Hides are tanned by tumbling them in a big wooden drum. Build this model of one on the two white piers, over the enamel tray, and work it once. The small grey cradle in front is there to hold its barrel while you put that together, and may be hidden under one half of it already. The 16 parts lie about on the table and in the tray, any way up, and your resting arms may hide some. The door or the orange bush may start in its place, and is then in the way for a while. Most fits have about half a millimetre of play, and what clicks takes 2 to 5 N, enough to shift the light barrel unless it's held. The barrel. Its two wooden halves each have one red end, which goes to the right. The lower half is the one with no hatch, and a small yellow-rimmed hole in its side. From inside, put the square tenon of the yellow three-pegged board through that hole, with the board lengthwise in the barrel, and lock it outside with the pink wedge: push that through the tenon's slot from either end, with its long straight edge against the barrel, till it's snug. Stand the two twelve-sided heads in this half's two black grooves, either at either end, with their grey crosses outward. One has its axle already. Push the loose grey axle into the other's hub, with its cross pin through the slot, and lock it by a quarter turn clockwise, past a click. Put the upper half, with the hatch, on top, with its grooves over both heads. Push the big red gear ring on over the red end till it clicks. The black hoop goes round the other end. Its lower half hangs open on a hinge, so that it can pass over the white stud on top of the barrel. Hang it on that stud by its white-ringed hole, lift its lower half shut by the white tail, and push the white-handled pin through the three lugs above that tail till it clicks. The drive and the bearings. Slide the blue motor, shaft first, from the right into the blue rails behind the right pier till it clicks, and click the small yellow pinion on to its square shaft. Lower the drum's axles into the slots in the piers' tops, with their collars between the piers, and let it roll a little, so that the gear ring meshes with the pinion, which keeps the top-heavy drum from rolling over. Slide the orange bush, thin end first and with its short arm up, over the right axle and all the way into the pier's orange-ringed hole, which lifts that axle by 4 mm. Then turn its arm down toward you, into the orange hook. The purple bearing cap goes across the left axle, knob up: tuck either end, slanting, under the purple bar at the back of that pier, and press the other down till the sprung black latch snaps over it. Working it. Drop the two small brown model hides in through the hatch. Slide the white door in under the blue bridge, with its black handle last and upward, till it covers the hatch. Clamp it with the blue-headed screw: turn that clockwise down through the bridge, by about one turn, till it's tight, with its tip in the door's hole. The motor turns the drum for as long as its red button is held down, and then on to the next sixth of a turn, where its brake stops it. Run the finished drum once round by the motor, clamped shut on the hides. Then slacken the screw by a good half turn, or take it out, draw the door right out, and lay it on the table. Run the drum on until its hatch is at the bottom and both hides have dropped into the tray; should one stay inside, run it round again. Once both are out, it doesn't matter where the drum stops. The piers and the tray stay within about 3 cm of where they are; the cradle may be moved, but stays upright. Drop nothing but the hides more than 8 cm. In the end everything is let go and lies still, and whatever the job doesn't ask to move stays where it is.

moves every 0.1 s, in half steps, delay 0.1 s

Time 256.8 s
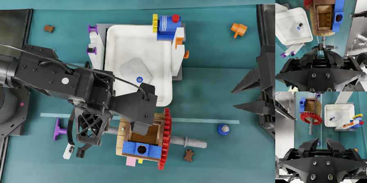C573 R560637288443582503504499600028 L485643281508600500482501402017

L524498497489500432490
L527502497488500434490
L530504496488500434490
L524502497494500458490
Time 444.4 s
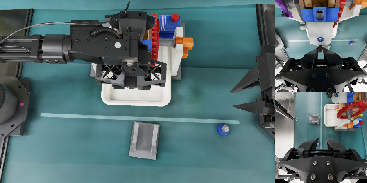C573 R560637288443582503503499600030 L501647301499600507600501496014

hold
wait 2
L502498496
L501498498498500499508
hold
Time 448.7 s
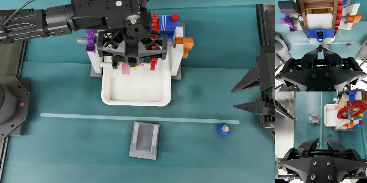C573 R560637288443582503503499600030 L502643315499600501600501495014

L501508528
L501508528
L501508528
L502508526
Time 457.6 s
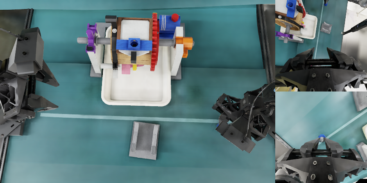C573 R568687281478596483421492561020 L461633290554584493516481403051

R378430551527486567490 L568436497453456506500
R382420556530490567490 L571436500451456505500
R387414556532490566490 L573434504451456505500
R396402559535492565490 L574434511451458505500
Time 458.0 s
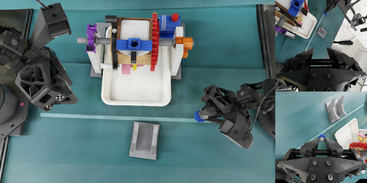C573 R550678288446584493424455546020 L473624290551585483545458421051

R403394563538496564490 L575434514450458504500
R416384565541500562490 L576434519450458504500
R422376567544500561490 L576434524450460504500
R434368566547504560490 L575432530450462504500
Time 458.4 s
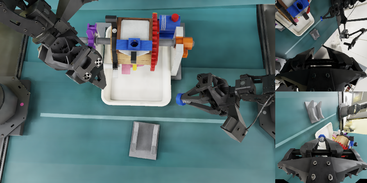C573 R536664297421561506443423526020 L487617293551581472567442453051

R444364565548506558490 L575432534450462504500
R458358564546510557490 L571434541448462503500
R469354565549512557490 L571436546448464503500
R482350561550514555490 L566434555446464502500
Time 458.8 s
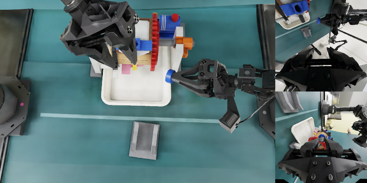C573 R527645307407530520469405500019 L501609301554575461579439492051

R493350558551516553490 L563434560446466502500
R506348556551520553490 L556436568446468502500
R517348553552524551490 L552438575446470502500
R529348546552526551490 L543438583444472501500
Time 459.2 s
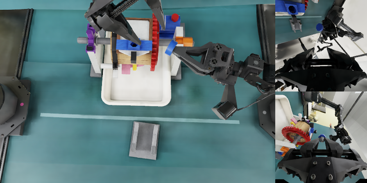C573 R526624315405496532494405471019 L514604314560564451580449531051

R539352542550528550490 L536440588444472501500
R529392530533520536490 L533452564454478500500
R518432517515510522490 L536464538463486496500
R508460507505504512490 L521468503481496494500
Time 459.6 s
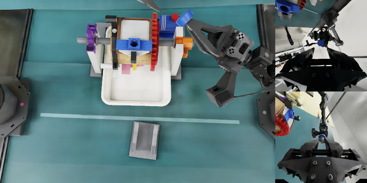C573 R531608321413469539508415448019 L522602330566551445574469560051

R506466506503502511490 L505464487493500492500
R506466506501502510490 L495458481499502490500
R504466505501502510490 L491456479500504491500
R504476505501502507490 L491458479500504491500
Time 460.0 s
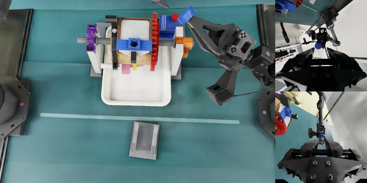C573 R531605321414466539509416447019 L525602332567547443573473563051

R503486504 L490458481502504492500
R503492504 L491466484501502494500
R501496503 L492470486501502494500
L494478490
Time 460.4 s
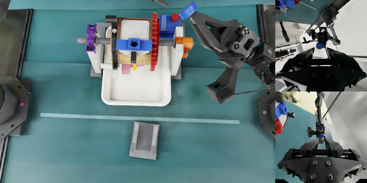C573 R531603322415464540511416446019 L525599331568546443572471563051

L498488492
L498496495
hold
hold
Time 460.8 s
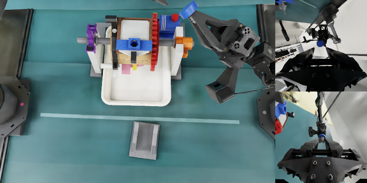C573 R532603322416464540511416446019 L524597330568545442572470562051

L501504503
L501504503
L501504503
L501504503
L501504503
L502504501
L501504503
L501504503
L501504503
L502504501
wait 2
L512512491502498501500
L522518480
L524520472502496501500
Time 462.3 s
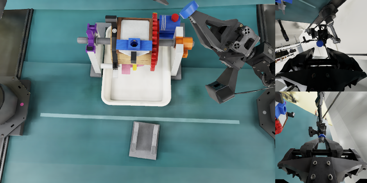C573 R532603322416464540511416446019 L525597329569545443571470563051

L523518471
L513510480
L508502486
L508502486
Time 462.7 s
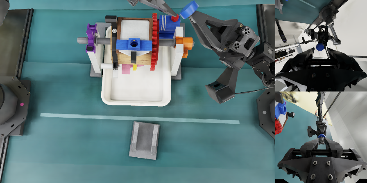C573 R532603322416464540511416446019 L529601326569545444571470564051

L510504485
L511506483
L511508483
L512510486
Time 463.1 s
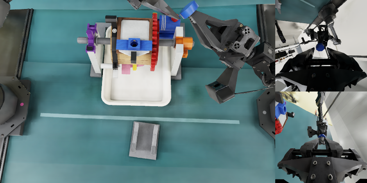C573 R532603322416464540511416446019 L530601324570545445570469564051

L509512491
L505510496
L503508499
L503508499
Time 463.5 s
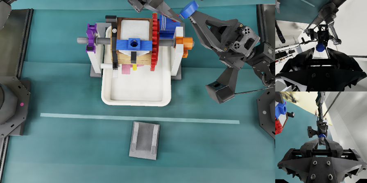C573 R532603322416464540511416446019 L531601323570545445570469564051

L503508499
L503508499
L501506498
L501504498
L502504496500500500471
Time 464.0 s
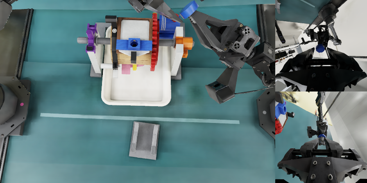C573 R532603322416464540511416446019 L531602323570545445571469564051

L501502498500500500471
L501502498500500500482
L500498500500500500490
L500498500501500498490
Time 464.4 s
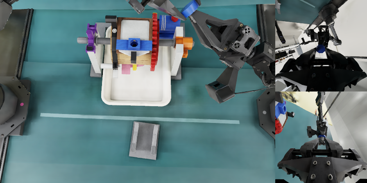C573 R532603322416464540511416446019 L532602323570545445571470564033

L500500500500500500490
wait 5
R498502499500498500514
R500500500500500500514
R501500498500500500511
hold
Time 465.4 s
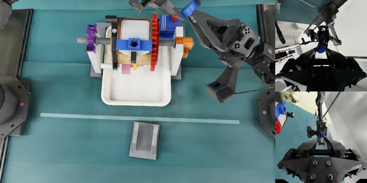C573 R532603322416464539511416446031 L532603323570546445571469564033

hold
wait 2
R524510486498498499500
R548522472497496501500
R530532457479482497500
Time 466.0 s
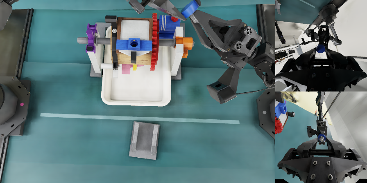C573 R534604321416464540511416447032 L532603323570546445571469564033

R502536451460468494500
R481536448448462490500 L485532490511504517490
R475538450446462486500 L472562480524506536490
R474536447445464483500 L460578482530504549490
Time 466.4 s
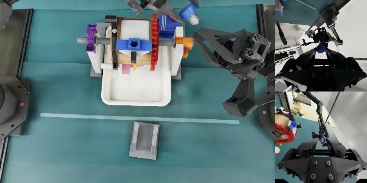C573 R534609313408476531515405471032 L530606322566552446573471562033

R477528446445466483500 L455578487534504551490
R484524446443470482500 L449566501536498550490
R488526448443474480500 L445558513538494551490
R494526449443480475500 L443546521539490549490
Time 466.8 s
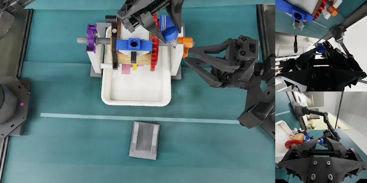C573 R531616304402496518506401509032 L522620319544579457582484555033

R499528449442482473500 L443536525541488546490
R506528451440488472500 L442528534542484544490
R513528457443492471500 L440520538542482544490
R519528458442498468500 L439508540544476540490
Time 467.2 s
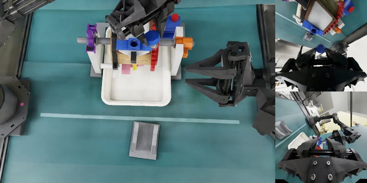C573 R531622296402518506486411543032 L512627322521596479582495558033

R524528461441502465500 L438502541547474540490
R532528467443508462500 L457514533536480527490
R537528470449512460500 L470526525524486515490
R543526476453518460500 L482522520512492507490
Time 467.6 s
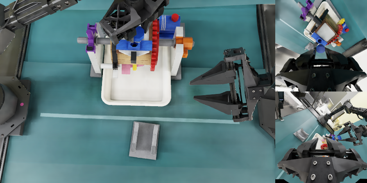C573 R536629290409541498471438573032 L504630327502600501576498565033

R546526479455522461500 L488506514508494502490
R553522486458526461500 L490492510504496500490
R555520492460530460500 L490492510504496500490
R561514497464536462500 L491490509504496500490
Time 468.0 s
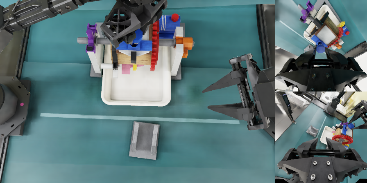C573 R545634287421561497472469591032 L503633328500600504575497566033

R562514500468540462500 L492492510504496500490
R566510504472544464500 L493494508
R569508508474546465500 L494496506
R544500508485530478500 L495498504
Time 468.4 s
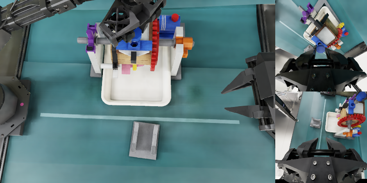C573 R557637287437578501495495600032 L503632328500600506574496567033

R518496505496510491500
R502496501
hold
R499496502
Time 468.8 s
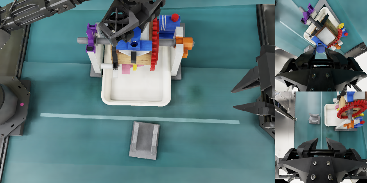C573 R561637288443582502503499600032 L502632328500600506574496567033

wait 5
L501502498
L501504494503500499490
L499506493
L500506491504502497490
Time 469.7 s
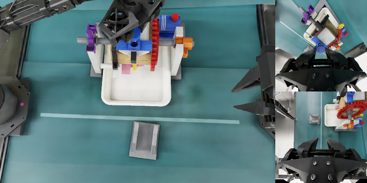C573 R561637288443582502503499600032 L502632329500600506574496568033

L500504491
L502502492
L500500496
hold
